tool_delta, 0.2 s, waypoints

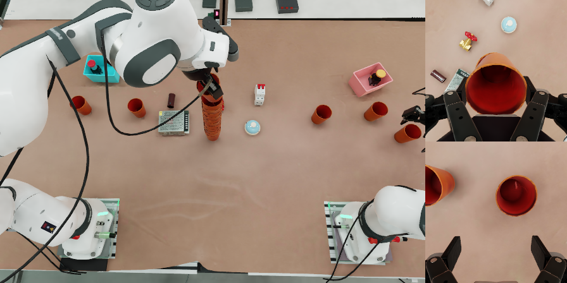R 758 920 361, -1 100 1, 81 1 -59, 88. L -17 638 385, 22 97 11, 57 -3 -82, 68. Camera 1061, -1 95 32, 100 1 0

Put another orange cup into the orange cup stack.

R538529524499500502501 L501500503503502498460
